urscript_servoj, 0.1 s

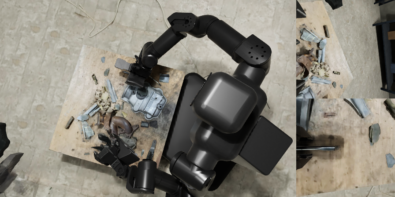R joints -63 -19 110 -74 -126 19 -45, 439 -35 21, 25 6 -97, 21 -98 0, 23. L joints 27 14 28 -153 -3 74 -44, 356 341 273, 78 -19 -59, -25 -97 -2, 105. Camera 224 165 1472, 5 -9 -100, -86 -52 0
servoj([-1.0926, -0.3258, 1.9243, -1.2999, -2.2037, 0.3354, -0.7918]) # right
rq_move(199) # right
servoj([0.4627, 0.2527, 0.4878, -2.6674, -0.0498, 1.2897, -0.7723]) # left
rq_move(0) # left

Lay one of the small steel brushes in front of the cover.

servoj([-1.0841, -0.3178, 1.9283, -1.2837, -2.1992, 0.3323, -0.7845]) # right
rq_move(205) # right
